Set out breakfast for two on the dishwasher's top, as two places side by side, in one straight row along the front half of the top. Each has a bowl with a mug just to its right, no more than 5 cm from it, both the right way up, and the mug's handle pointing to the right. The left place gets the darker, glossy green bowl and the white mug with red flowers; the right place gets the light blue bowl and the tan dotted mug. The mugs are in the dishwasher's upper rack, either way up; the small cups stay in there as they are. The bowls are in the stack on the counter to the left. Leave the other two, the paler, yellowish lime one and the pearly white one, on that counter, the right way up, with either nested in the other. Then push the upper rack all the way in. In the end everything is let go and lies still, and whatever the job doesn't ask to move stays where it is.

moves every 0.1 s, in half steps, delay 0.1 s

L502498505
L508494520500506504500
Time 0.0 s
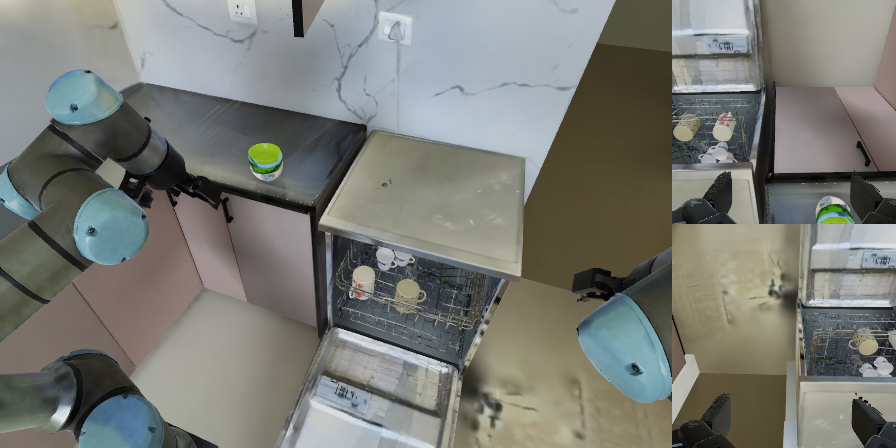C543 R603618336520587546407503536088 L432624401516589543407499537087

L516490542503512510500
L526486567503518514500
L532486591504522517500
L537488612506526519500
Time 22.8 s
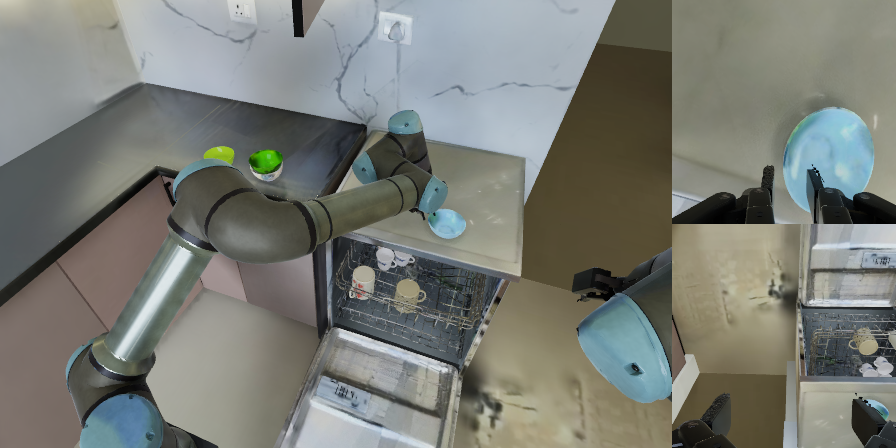C543 R603618336520587546407503536088 L566686459535594504593465510026

L500494500
L500494500
L500494500
hold
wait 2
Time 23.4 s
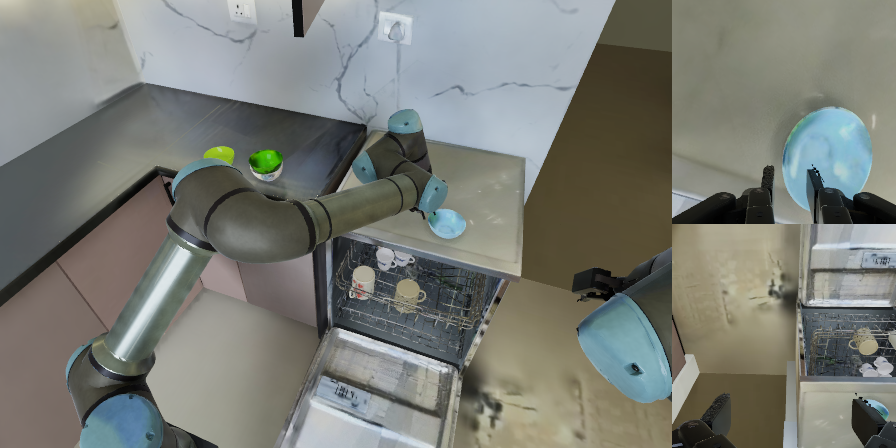C543 R603618336520587546407503536088 L566685459535594504593465510026

hold
L475498523500494500500
L407492577497474501500
L304484647497448501500
L203476695497424503500
L280482633499446504500
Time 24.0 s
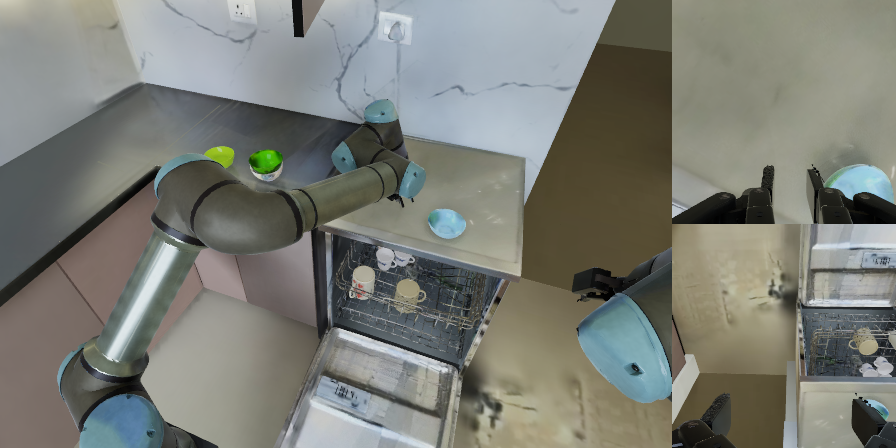C543 R603618336520587546407503536088 L544683475533594510589465529026

L241480628499438504500
L186480620499428504500
L217480608499434502500
L227480573499438502500
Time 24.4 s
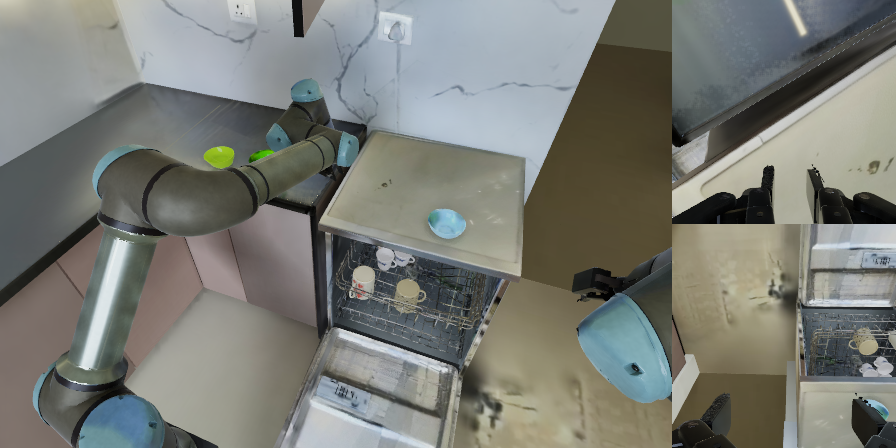C543 R603618336520587546407503536088 L484678503522595523565468568026

L230482549497438501500
L256486542497446501500
L318488518499460502500
L385496506499476502500
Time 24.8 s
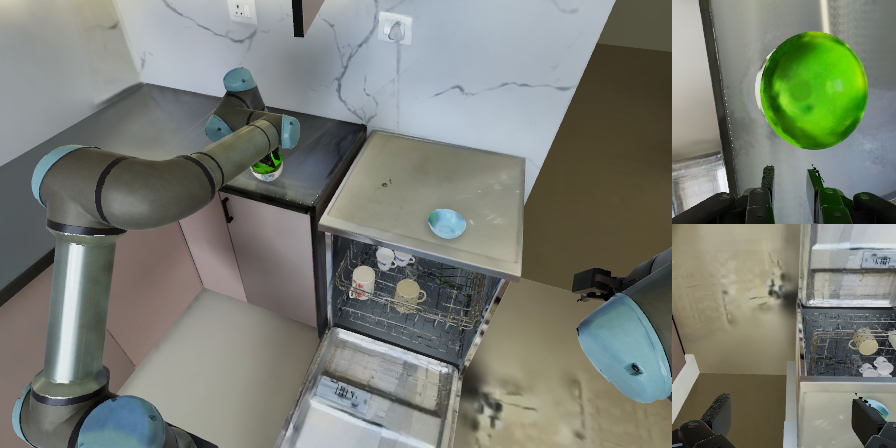C543 R603618336520587546407503536088 L449676509515595527544469584026

L400496505499478502500
L476500502
hold
hold
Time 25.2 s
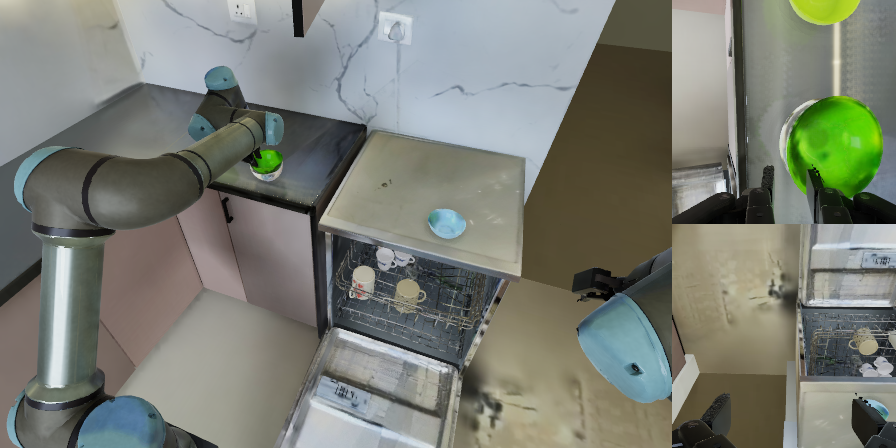C543 R603618336520587546407503536088 L436675510511595528536469588026

hold
L499512504
L495522509
L491530512
L489532513
L491530512
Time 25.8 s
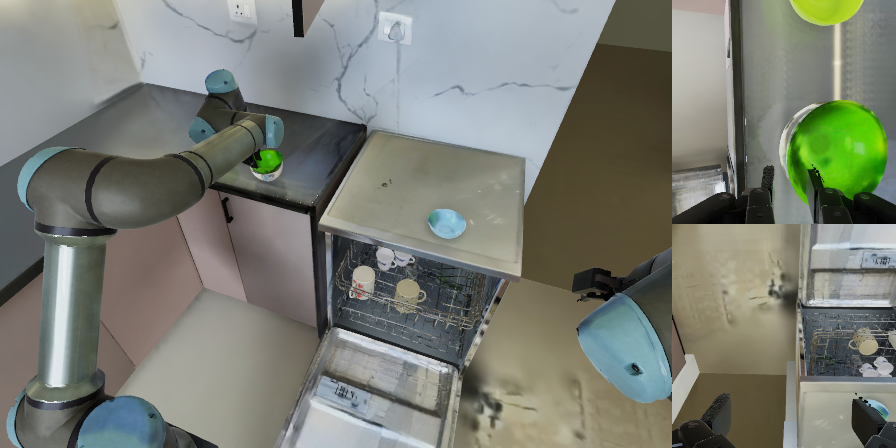C543 R603618336520587546407503536088 L435678511511595529536469588026

L494532511
L497530509
L499532508
L502532507
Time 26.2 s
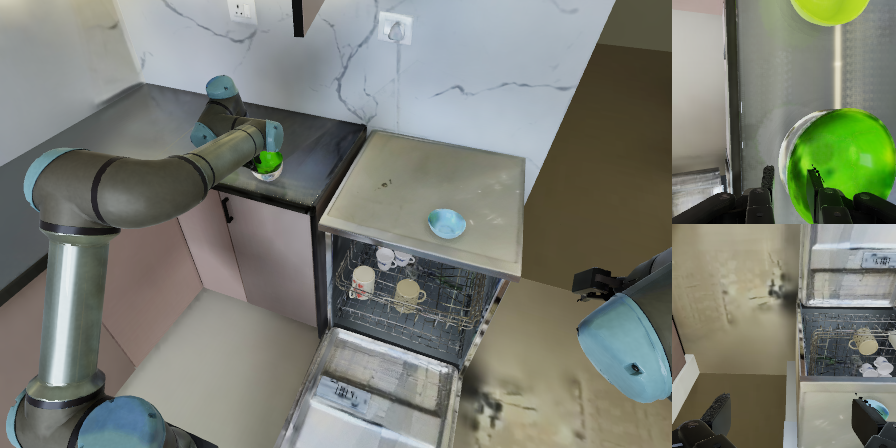C543 R603618336520587546407503536088 L434683513511595529536469588026

L502532507
L501522503498500499474
L500514500498500499474
L500506500498500499475
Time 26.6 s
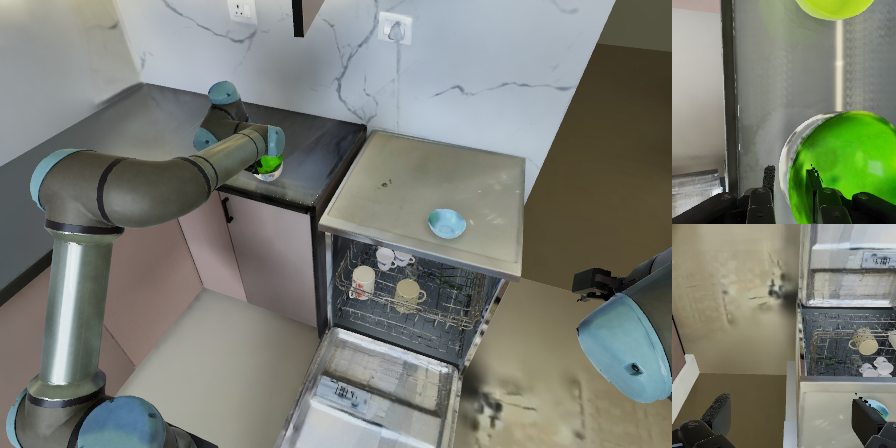C543 R603618336520587546407503536088 L434686514511595528536470588008

L499504502500500500492
L500504500500500500495
L498504499500500500495
L499494497500500500495
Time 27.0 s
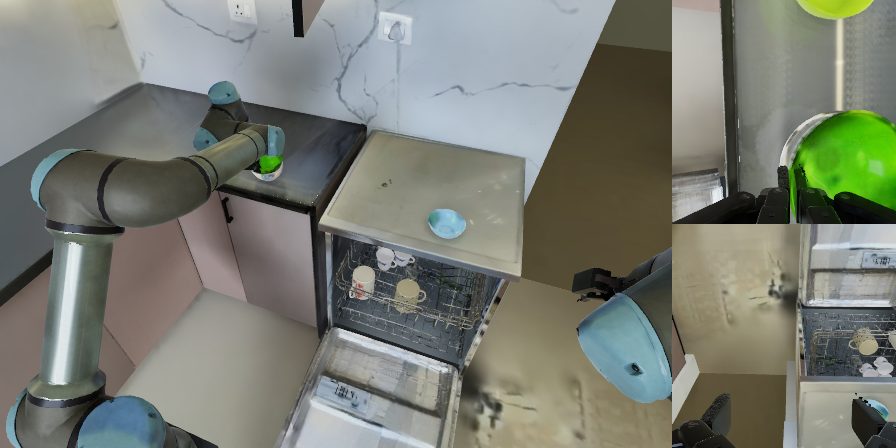C543 R603618336520587546407503536088 L434687515512595529536469588005

L499482497
L499472497
L499468502
L499470502
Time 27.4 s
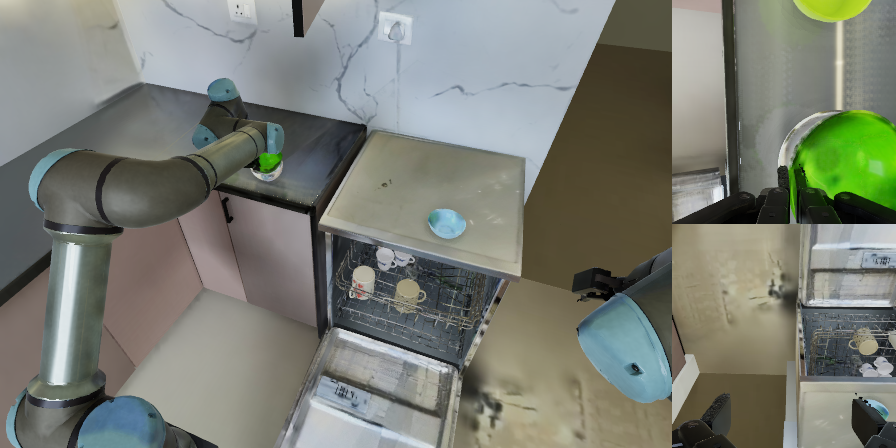C543 R603618336520587546407503536088 L434684514512595528536470588005

L499470502
L500468500
L500468500
L500468500
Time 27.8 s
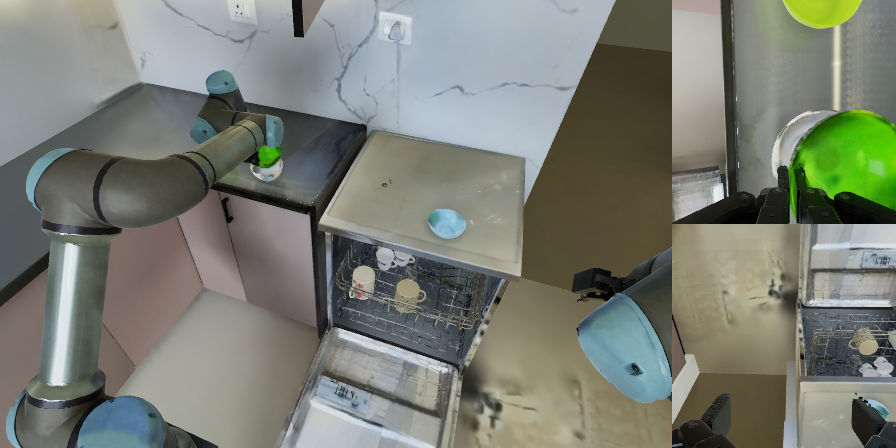C543 R603618336520587546407503536088 L434679514512595528536470588005

L500468500
L500468500
L500468500
L499480502
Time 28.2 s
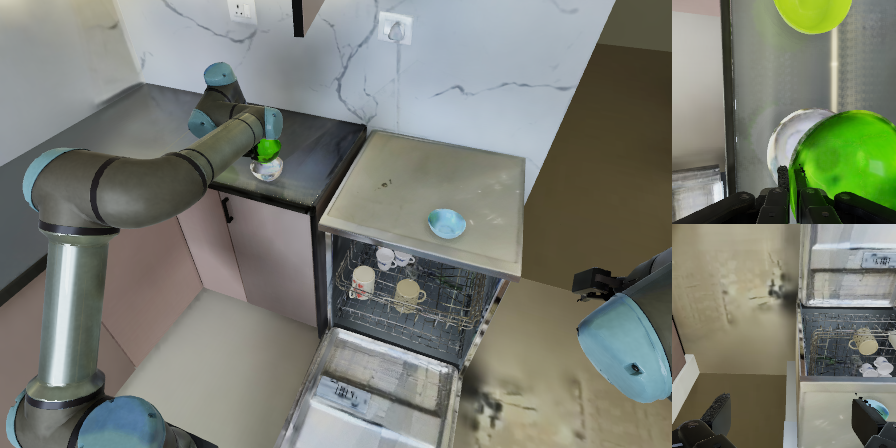C543 R603618336520587546407503536088 L434673514512595528536470588005

L499488502
hold
hold
hold
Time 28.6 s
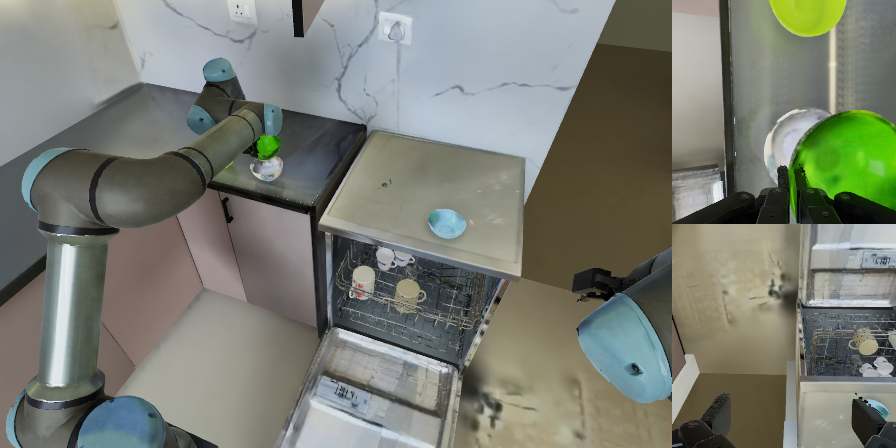C543 R603618336520587546407503536088 L434672514512595528536469588005

hold
L545510487500508500495
L656536447500524500495
L785566382500544500495
L725552400500534500495
L730556368500538500495
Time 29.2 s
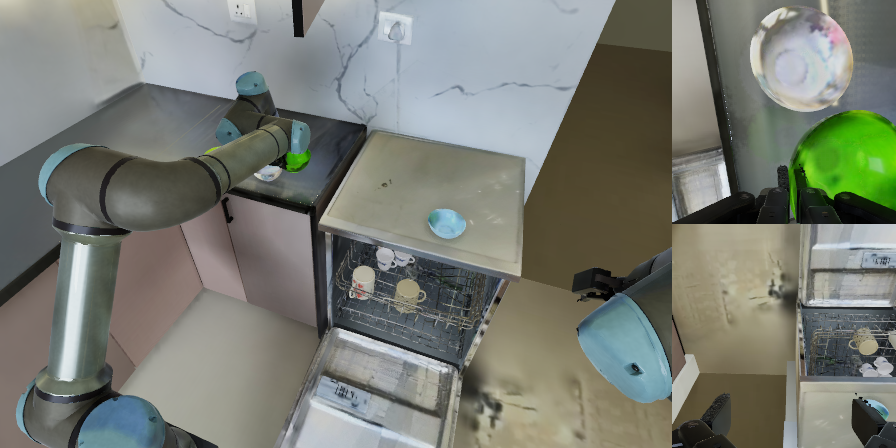C543 R603618336520587546407503536088 L471680499517595525553470579005

L712554355500538500495
L689548365500536500495
L602526416500520500495
L533510469500508500495
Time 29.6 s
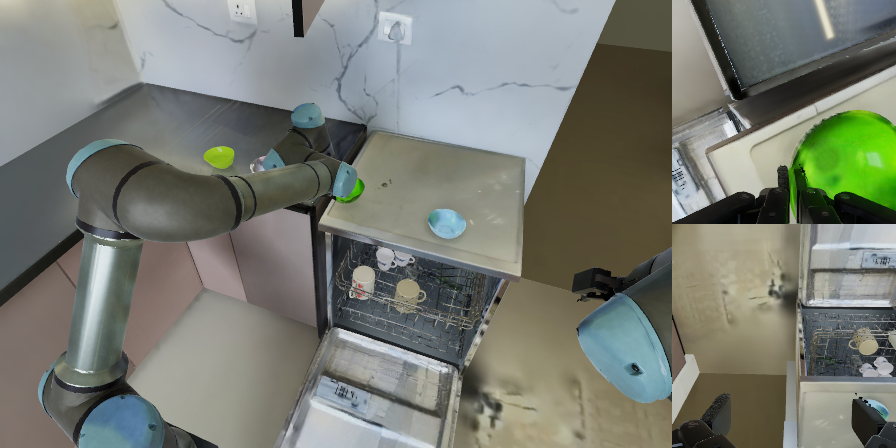C543 R603618336520587546407503536088 L498687481521595522566469569005

L527508474
hold
hold
hold
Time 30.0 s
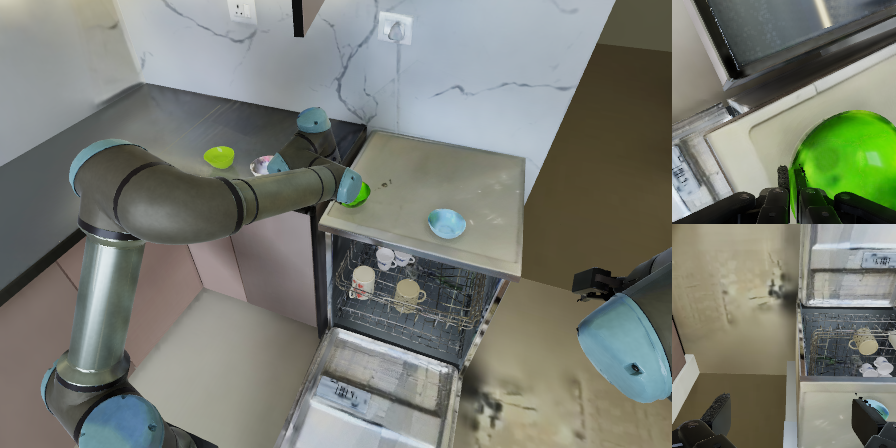C543 R603618336520587546407503536088 L502688477521595522568470567005

hold
L498510499
L500520500
L499526502
L500528500
L500524500
L500520500
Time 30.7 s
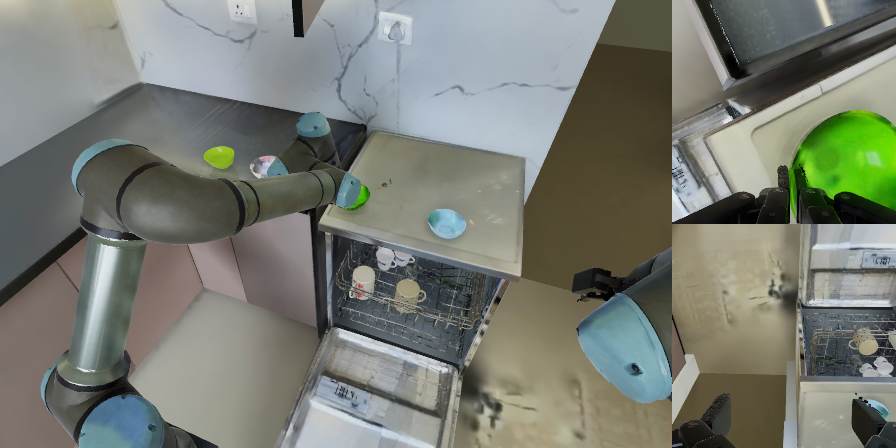C543 R603618336520587546407503536088 L502692477522595522567469567005

L500514500500500500521
L500508500500500500521
L500506500500500500521
L500502500500500500508
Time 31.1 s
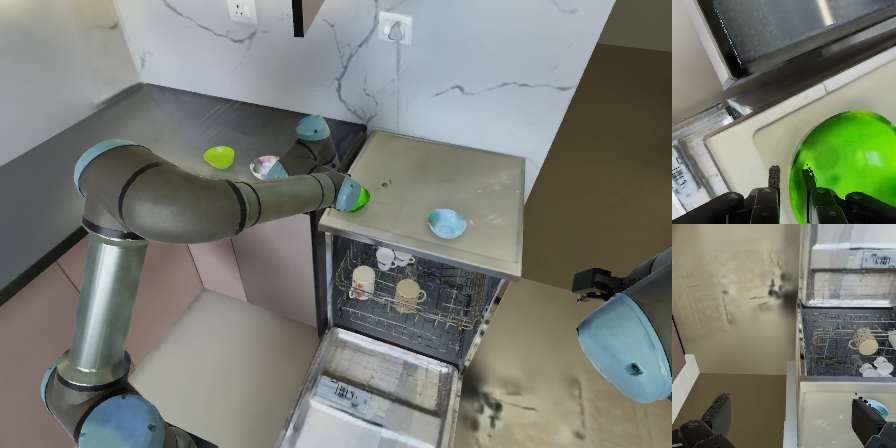C543 R603618336520587546407503536088 L502693477522595522567469567026

L499494497
L496484494
L496474494
L495470496
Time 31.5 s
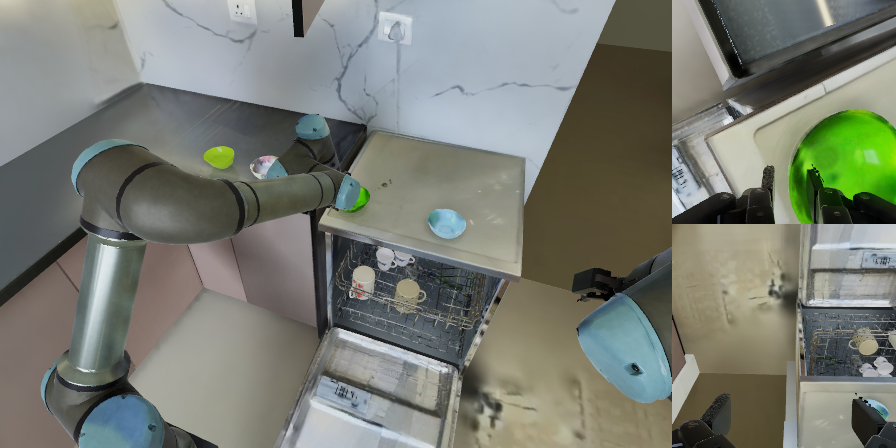C543 R603618336520587546407503536088 L501691477522595522567469567026

L498468499
L498464499
L500476500
L500476500
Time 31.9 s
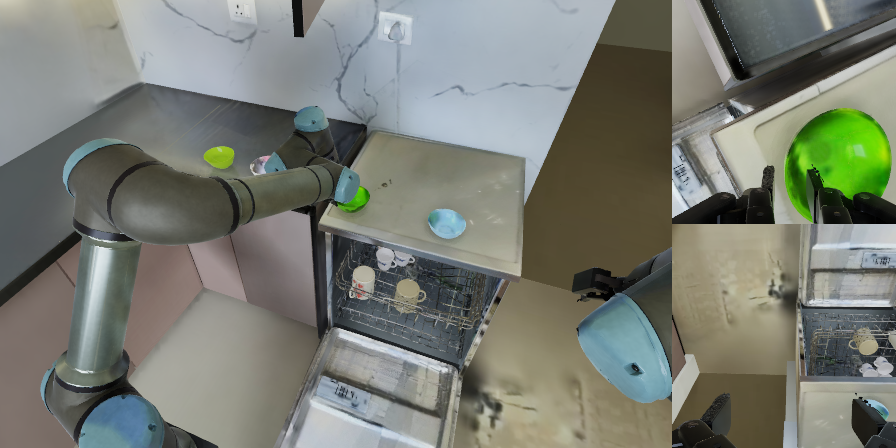C543 R603618336520587546407503536088 L501686476522595522567469567026

L500474500
L500478500
L500490500
hold
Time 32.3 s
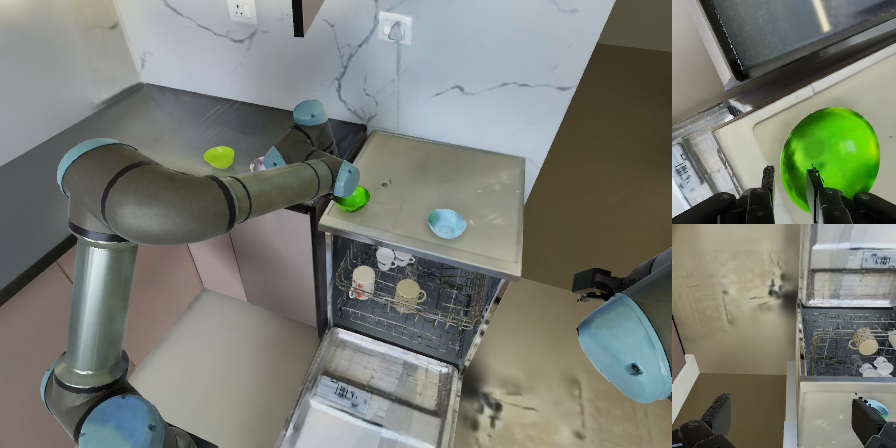C543 R603618336520587546407503536088 L500683476522595522567469567026

hold
L479498522500492500500
L420498577503474499500
L329500643506450496500
L239504691510430495500
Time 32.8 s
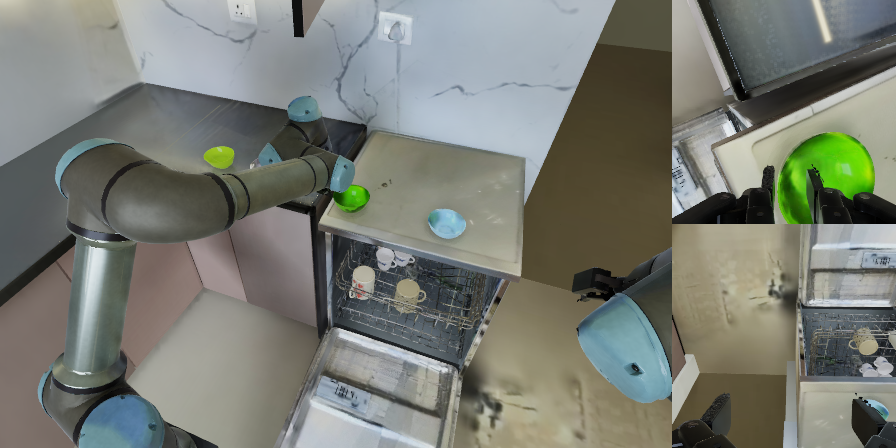C543 R603618336520587546407503536088 L488682488519595526557467575026

L306504632508450496500
L269506627509444499500
L226506622510436497500
L251506608507442498500
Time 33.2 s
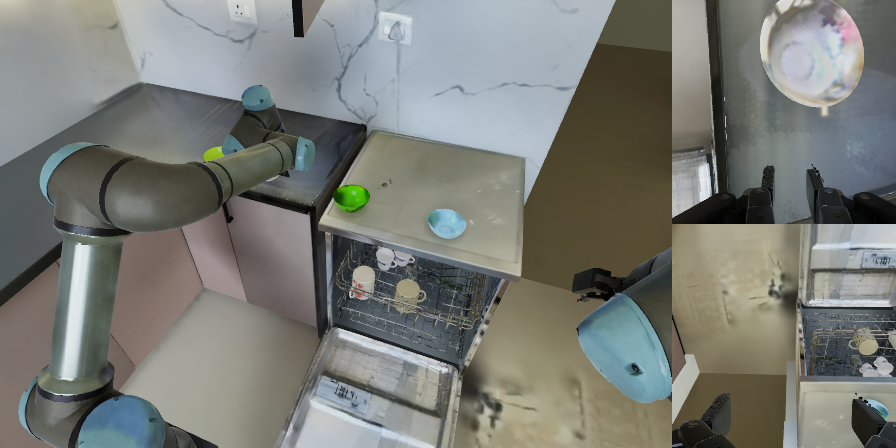C543 R603618336520587546407503536088 L443682515509592538524461589026

L269506576508450496500
L292506553507456498500
L282506553509454499500
L401506521502478501500
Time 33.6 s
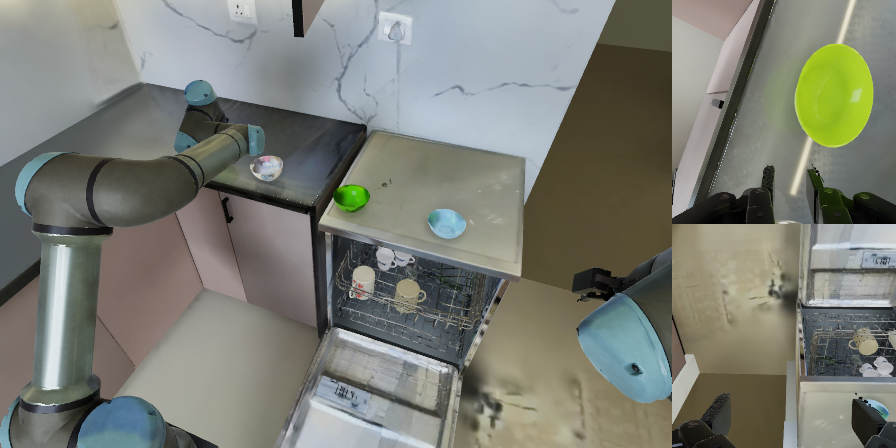C543 R603618336520587546407503536088 L407682526499590543499457590026

L474504505
hold
L500504500
L500506500
